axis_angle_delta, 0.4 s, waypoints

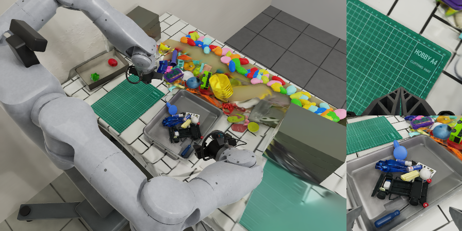R 357 -353 188, 34 72 -60, 90 -43 -1, 78. L 430 41 114, 14 22 -97, 54 -83 -11, 0. Camera -79 -604 1050, 41 39 -82, 69 -73 0

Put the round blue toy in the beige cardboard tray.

right position: 0.0 0.0 0.0
left position: 0.4 -1.4 -0.1; rotation: -0.30 0.14 0.94 6.5; gripper: 4.1
